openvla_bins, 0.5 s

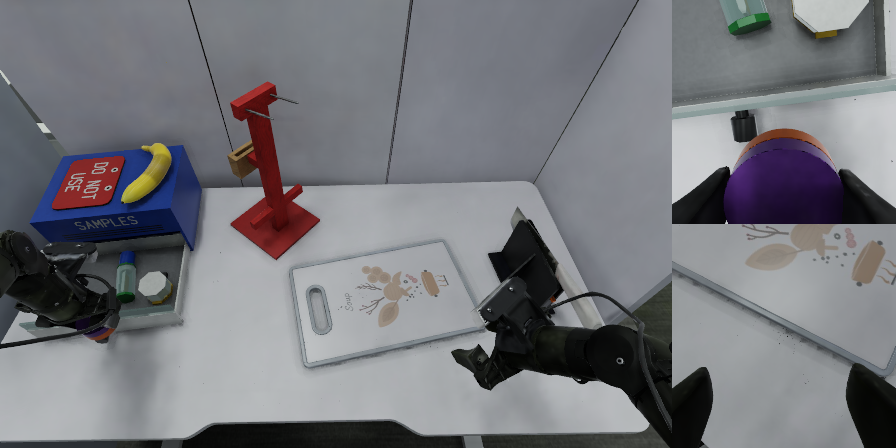R 212 177 560, -36 20 91, 75 -51 41, 69. L -403 162 619, 0 56 83, 100 2 -1, 56. Camera 699, -2 -63 -78

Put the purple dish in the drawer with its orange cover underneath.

128 128 128 128 128 128 180 89 117 149 126 123 119 39
